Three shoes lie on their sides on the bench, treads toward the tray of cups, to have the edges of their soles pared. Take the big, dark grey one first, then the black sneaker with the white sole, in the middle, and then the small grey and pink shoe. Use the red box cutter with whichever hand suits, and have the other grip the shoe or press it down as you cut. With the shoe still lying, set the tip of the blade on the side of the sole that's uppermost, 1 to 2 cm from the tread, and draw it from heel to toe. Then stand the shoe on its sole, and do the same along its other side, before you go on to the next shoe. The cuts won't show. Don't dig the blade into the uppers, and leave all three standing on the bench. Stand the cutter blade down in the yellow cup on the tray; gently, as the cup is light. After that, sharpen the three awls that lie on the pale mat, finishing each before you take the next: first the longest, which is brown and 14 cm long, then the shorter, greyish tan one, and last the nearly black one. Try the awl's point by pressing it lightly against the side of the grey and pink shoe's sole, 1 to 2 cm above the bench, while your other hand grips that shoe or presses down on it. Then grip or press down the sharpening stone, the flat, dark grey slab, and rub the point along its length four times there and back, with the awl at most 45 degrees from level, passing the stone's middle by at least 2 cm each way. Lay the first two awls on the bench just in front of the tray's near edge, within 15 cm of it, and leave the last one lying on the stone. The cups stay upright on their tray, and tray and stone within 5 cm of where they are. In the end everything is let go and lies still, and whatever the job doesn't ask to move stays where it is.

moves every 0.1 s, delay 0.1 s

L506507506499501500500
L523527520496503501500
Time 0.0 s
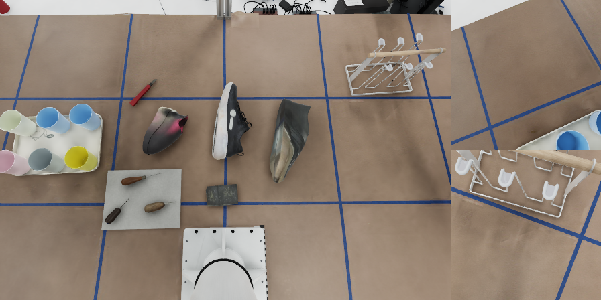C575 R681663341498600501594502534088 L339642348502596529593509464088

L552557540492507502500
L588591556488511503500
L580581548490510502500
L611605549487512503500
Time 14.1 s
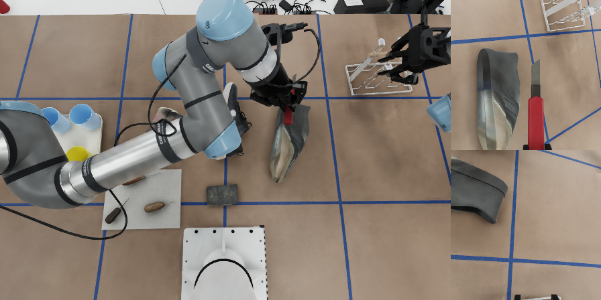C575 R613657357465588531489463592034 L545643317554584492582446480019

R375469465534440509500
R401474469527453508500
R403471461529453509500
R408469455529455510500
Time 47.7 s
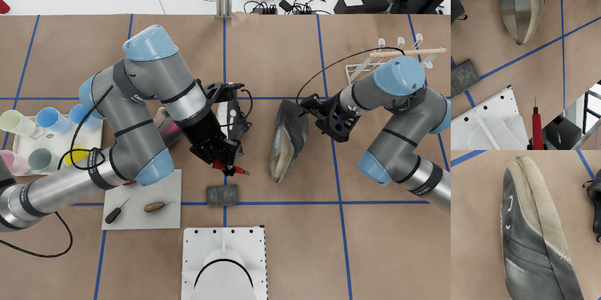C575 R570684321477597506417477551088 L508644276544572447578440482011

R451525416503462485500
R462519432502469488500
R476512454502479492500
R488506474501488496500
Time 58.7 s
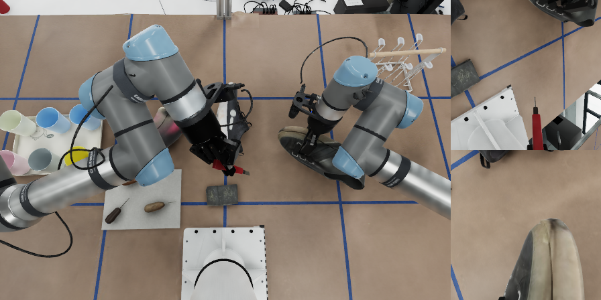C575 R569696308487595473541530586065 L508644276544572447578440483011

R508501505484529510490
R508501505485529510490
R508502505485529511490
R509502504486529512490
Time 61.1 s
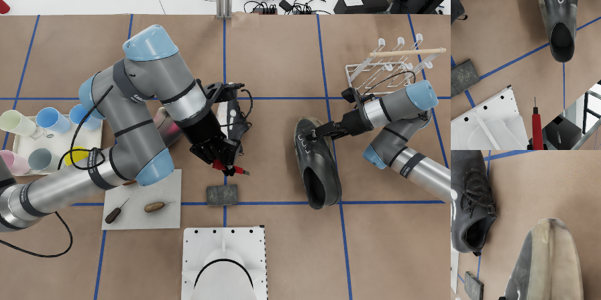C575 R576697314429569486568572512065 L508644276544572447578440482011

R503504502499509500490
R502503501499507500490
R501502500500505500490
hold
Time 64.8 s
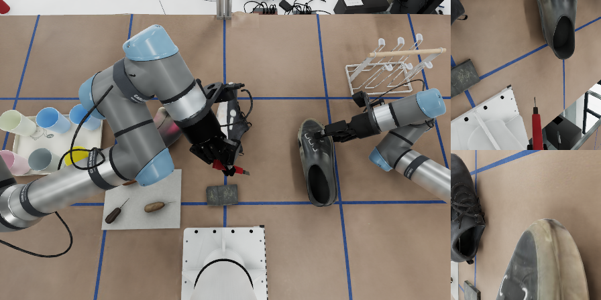C575 R584701315426567490567574504088 L508644276544572447578440483011

R519511503
R519512503
R520510503
R521506504
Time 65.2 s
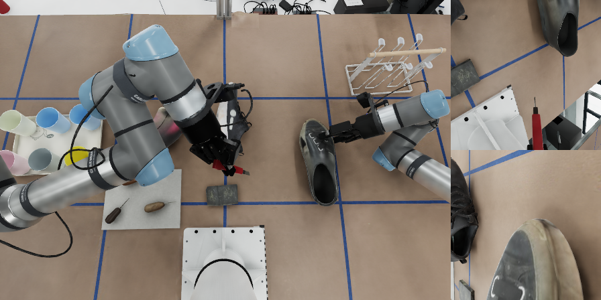C575 R589704316427567490567574504088 L508644276544572447578440483011

R521504504
R520500504
R519497504
R517474503
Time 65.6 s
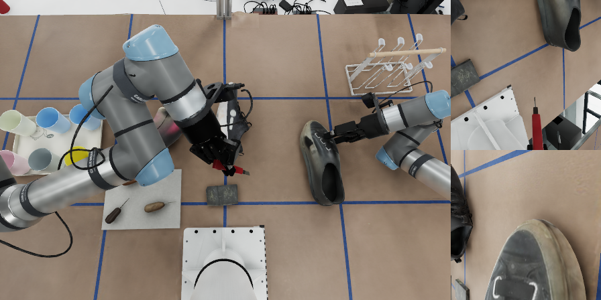C575 R593705316427567490567574504088 L508644276544572447578440483011

R517452503
R515434502
R513423502
R509431501503503493460
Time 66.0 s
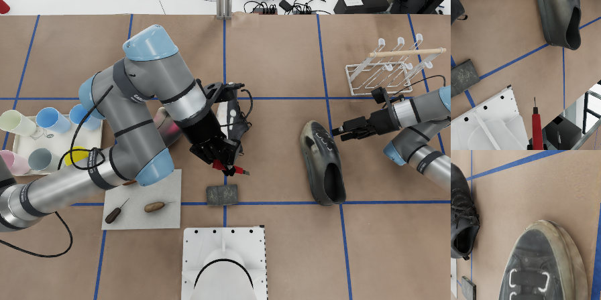C575 R598694317426567490567574504088 L508644276544572447578440483011

R506442501507506487460
R504453501511509481460
R504461501514511477490
R504472500511509481460
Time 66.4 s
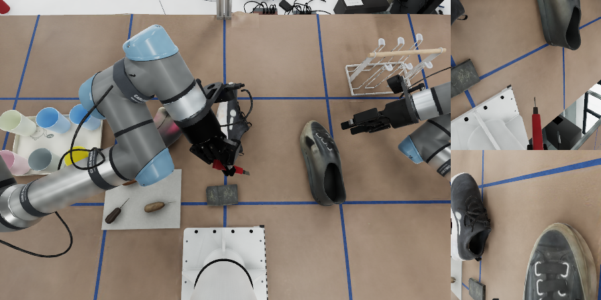C575 R599682318432573496573568504070 L508644276544572447578440483011

R503482499508506486460
R503490498504504492460
R501495499502502496460
R501497499501501498460
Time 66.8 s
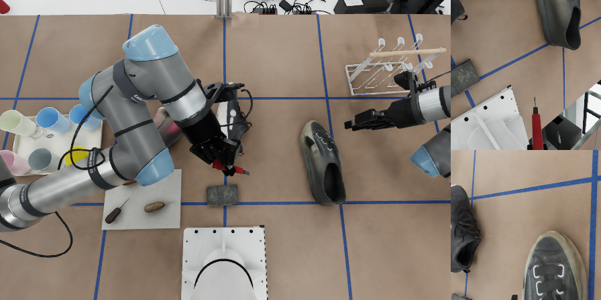C575 R599677318443582506582557504027 L508644276544572447578440483011

R500498499500500499473
R500499499500500499487
R500500500500500500492
hold
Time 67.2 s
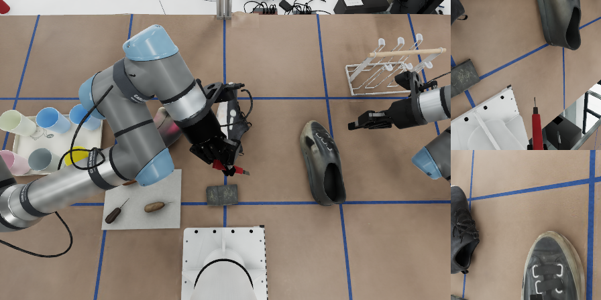C575 R600676318444582507583556504000 L508644276544572447578440483011

hold
hold
hold
hold
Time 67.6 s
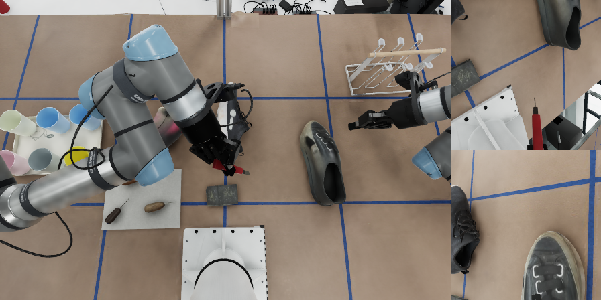C575 R600676318444582507583556504000 L508644276544572447578440483011

hold
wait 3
R491508492498497498500
R472528472494490494500
R454546450491482490500
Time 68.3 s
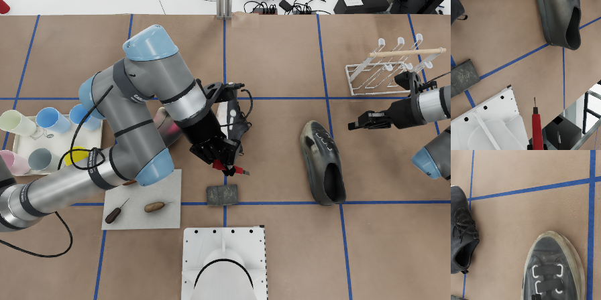C575 R599678317444583505583556504000 L508644276544572447578440483011

R450549442490480489500
R460539452492484491500
R474525467495489494500
R485513481497494497500
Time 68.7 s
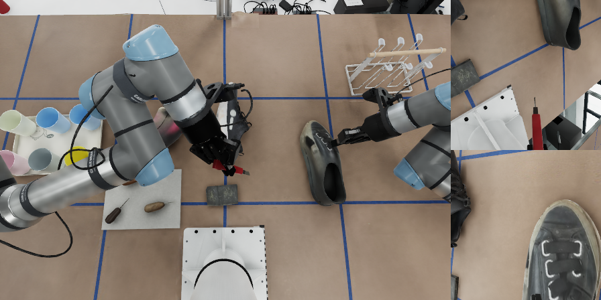C575 R588688305451587491586549513000 L508644276544572447578440483011

R493506491499497498500
R496502496
R498501498
hold
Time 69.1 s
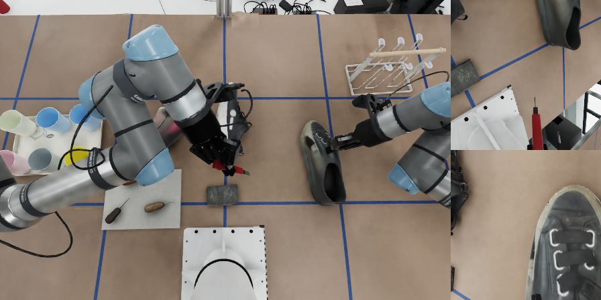C575 R586690303453588489586548514000 L508644276544572447578440483011

hold
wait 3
R501502501
R501504501
R501506501
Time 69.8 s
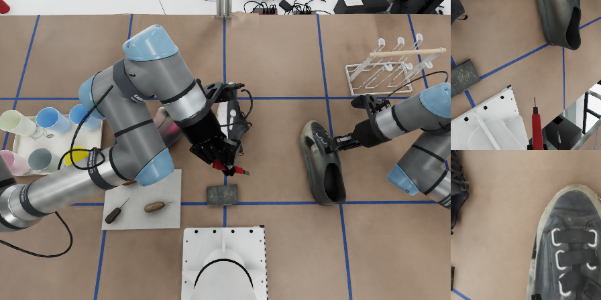C575 R586690302453588489586548515000 L508644276544572447578440483011

R501508500
R500508500
R500508500
R500507500
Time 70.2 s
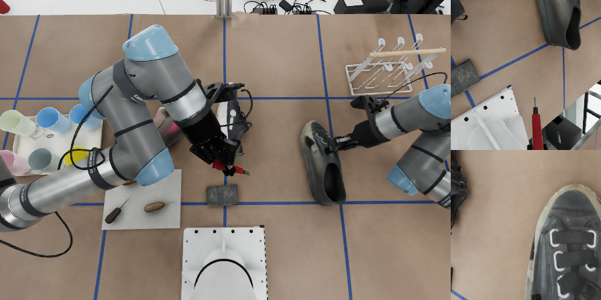C575 R586691302453588489586548515000 L508644276544572447578440483011

R500507500
R500506500
R500506500
R500506500
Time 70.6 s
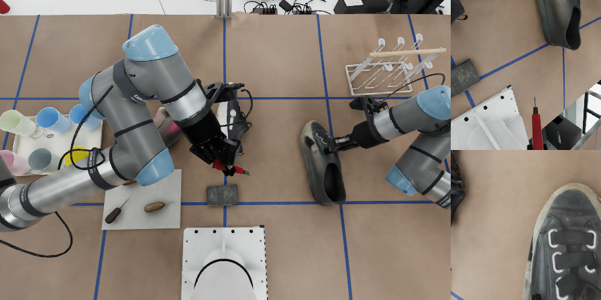C575 R586693302453588489586548515000 L508644276544572447578440483011

R500505500
R500505500
R501505500
R501505500
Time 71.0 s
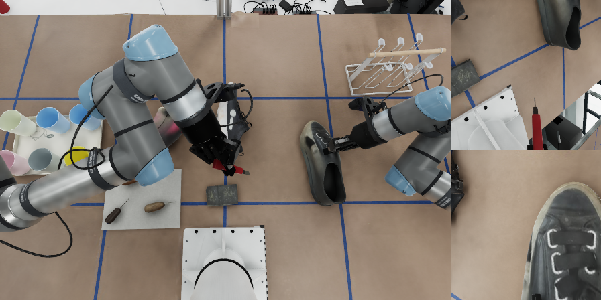C575 R586694302453588489586548515000 L508644276544572447578440483011

R501505501
R501505501
R501505501
R502505501
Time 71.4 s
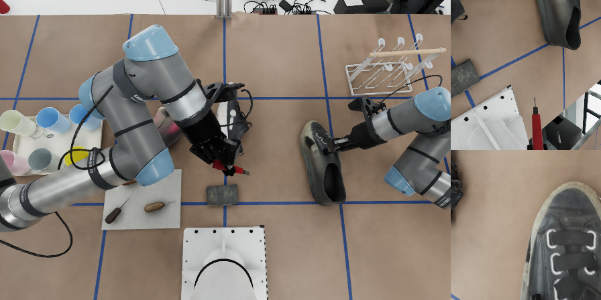C575 R586694302453588489586548515000 L508644276544572447578440483011

R502505501
R502505501
R502504501
R502504500
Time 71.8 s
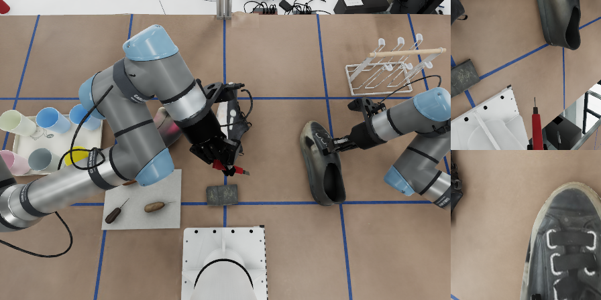C575 R586695302453587489586549515000 L508644276544572447578440483011

R502503500
R502503500
R502503500
R502503500
R502503500
R502503500 L503503501
R502503501 L513511502
R502503501 L527524504500501499490
R502503501 L545540504
R502503501 L561555503500502498490
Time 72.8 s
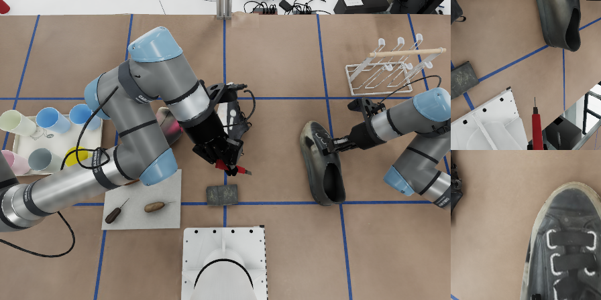C575 R586695302453587489586549515000 L510646277544572447578440482011

R502503500 L575568499500502497490
R502503500 L585578493500502496490
R502503500 L591584486500501495490
R502503500 L593586477499501495490
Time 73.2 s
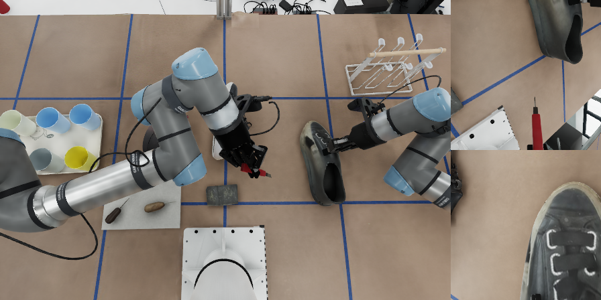C575 R586695302453587489586549515000 L527661277545571446576438481011

R502503500 L590584469499501494490
R502503500 L584579462498500494490
R502503500 L575571459498500494490
R502503500 L564561458498500495490
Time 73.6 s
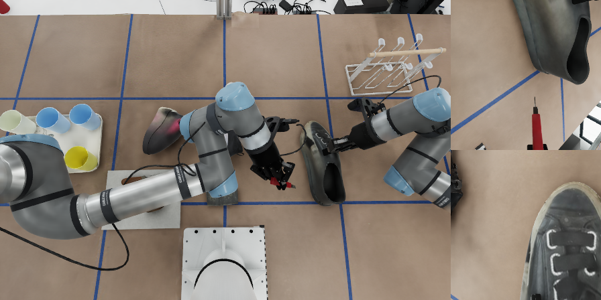C575 R586695302453587489586549515000 L551684270548568445573434481011

R502503500 L552549462498500496490
R502503500 L538535470498500497490
R502503500 L524522480
R502503500 L514512488
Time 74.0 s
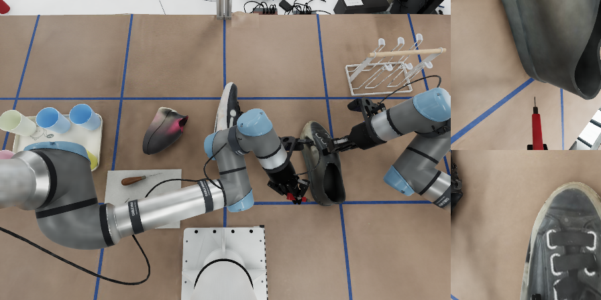C575 R586695302453587489586549515000 L562695262550566444571431482011

R502503500 L507506493
R502503500 L504502496
R502503500 L502500498
R502503500
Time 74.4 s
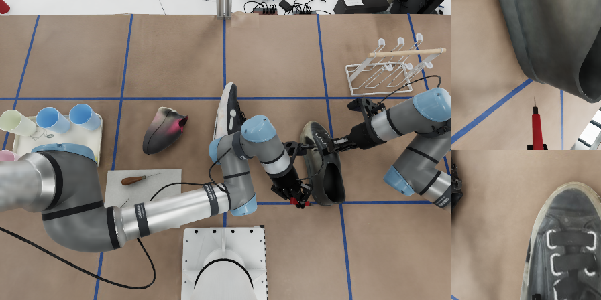C575 R586695302453587489586549515000 L564697260551565444570431483011

R502503500
R502503500
R502503500
R502503500 L503503503
R502503500 L507508504501499500490
R502503500 L508509505
